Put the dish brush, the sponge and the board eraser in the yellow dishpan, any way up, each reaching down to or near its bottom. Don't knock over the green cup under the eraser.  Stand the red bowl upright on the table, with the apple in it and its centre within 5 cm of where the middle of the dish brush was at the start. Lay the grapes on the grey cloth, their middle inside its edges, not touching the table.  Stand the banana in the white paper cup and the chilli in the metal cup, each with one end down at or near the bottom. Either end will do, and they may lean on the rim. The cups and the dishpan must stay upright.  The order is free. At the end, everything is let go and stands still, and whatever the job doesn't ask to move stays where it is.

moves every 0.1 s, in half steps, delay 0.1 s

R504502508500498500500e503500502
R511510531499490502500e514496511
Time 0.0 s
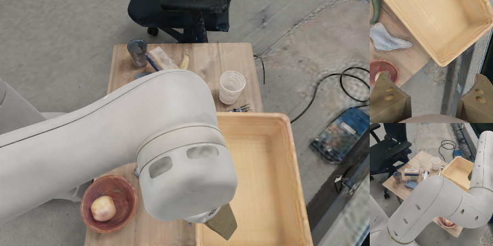C563 R506620267512599496424512564150e403548266

R523522566498480503500e530492526
R531530600498472503500e545488540
R535538628496464505500e555484553
R532544651498458506500e564482567
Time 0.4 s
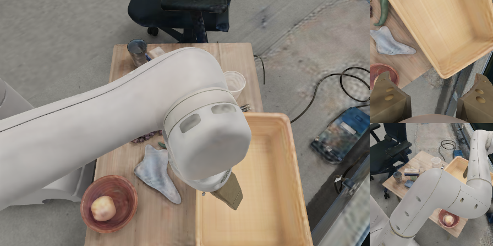C563 R510626281510599496415511552150e410546272

R526550672497454508500e569478581
R518554683495450506500e571476595
R505558693497448508500e567474607
R491558692497448508500e562472616
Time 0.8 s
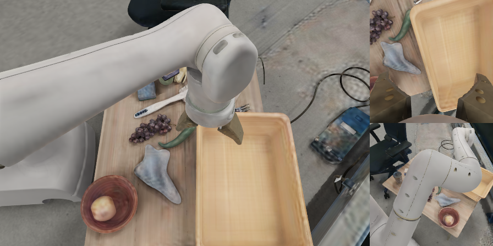C563 R514637314507600497403507522150e423542288

R477556690497448508500e553472624
R464552684497450508500e542472629
R454548674498452506500e531472630
R447544661499456504500e518472630
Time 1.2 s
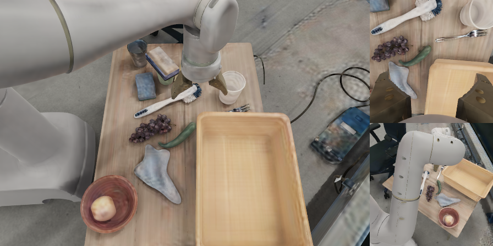C563 R508649349502600498401501487150e432537311

R442536647499460504500e506472626
R439530635500462503500e497474622
R440526620502466501500e487476611
R439522605500470500500e482478602
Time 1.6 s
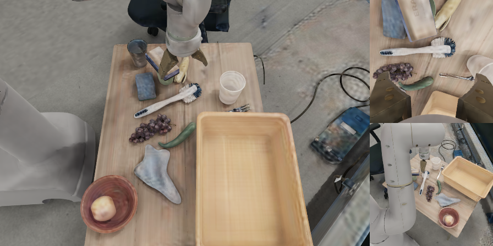C563 R497657376499600499408499462150e434531335

R442516592500474500500e478480591
R447512578502478501500e476484577
R456510564503482500500e477486563
R464508550501486498500e478488549
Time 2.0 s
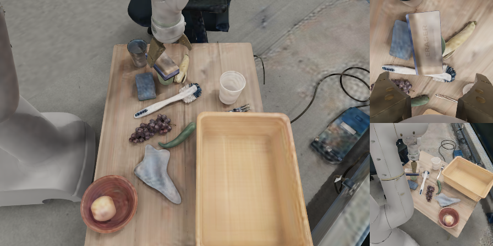C563 R486661392499600500415499447150e430528351

R472504536501490498500e482490537
R483500525501494498500e489494521
R493498510e494498508
R498500503
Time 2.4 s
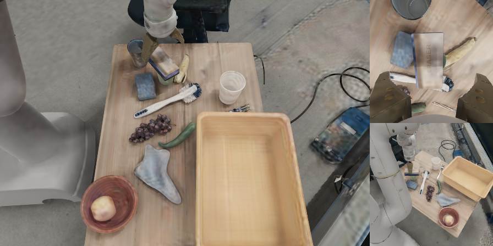C563 R481662398500600500418500442150e427526358

hold
hold
hold
R500524503500500500465
R499550504500498500465
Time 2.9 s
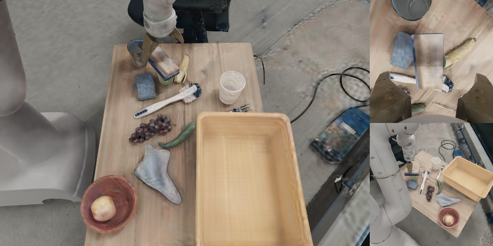C563 R481662398500600500418500442150e427526358

R496560499499498502475
R495556496499500502493e530528510
R498542496e528524499
R500532497
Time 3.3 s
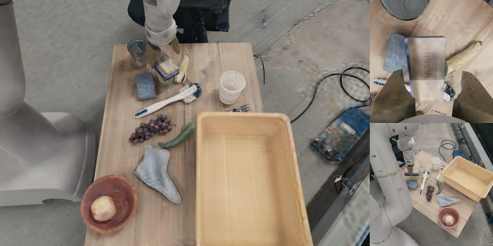C563 R481672399500600501419501441113e430530363

R500516497499500502460
R498506499499500502460
R500502500500500500460
R499502502500500500460
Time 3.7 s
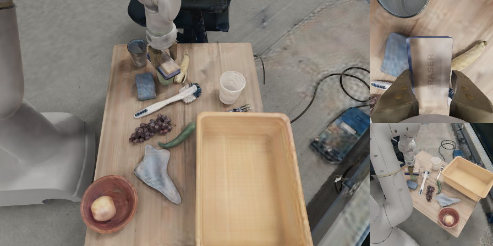C563 R481675399500600500419500442077e433532363

R499500502500500500460
R499502502500500500460
R499502502500500500460
R499488502
